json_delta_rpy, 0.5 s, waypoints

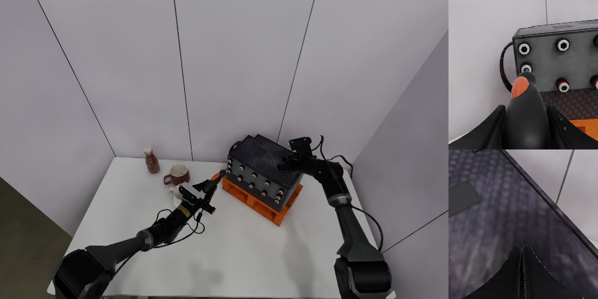R 492 -209 265, 71 30 -64, 39 -92 -1, 0. L 391 66 205, 84 -55 -6, -55 -83 -10, 32. Camera -66 8 901, 68 2 -74, 6 -100 3

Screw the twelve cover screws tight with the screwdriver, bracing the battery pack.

{"right": {"position": {"x": -0.8, "y": 0.0, "z": -8.0}, "rotation": {"roll": -0.5, "pitch": 1.5, "yaw": 0.4}}, "left": {"position": {"x": 0.4, "y": -0.9, "z": -0.2}, "rotation": {"roll": 67.8, "pitch": -31.9, "yaw": -19.8}, "grip": 0.00}}
